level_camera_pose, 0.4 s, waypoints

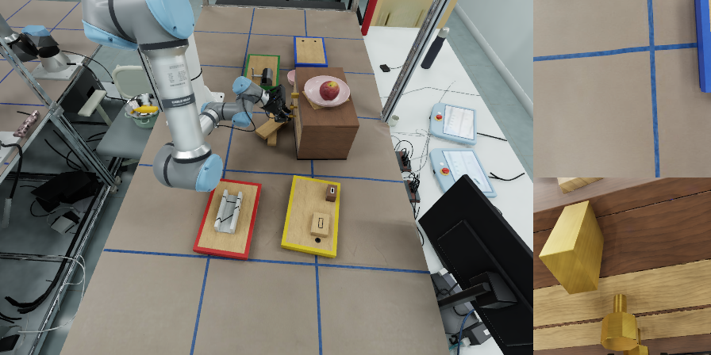R 117 910 1002, 69 69 19, 1 25 -97, 42. L 147 774 1955, -4 99 10, -13 10 -99, 88. Camera 1006, 1 82 57, 100 -1 0
R529728500569569519501525403042 L537694739496599510487510401088

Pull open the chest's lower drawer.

R532729501569569519502525403042
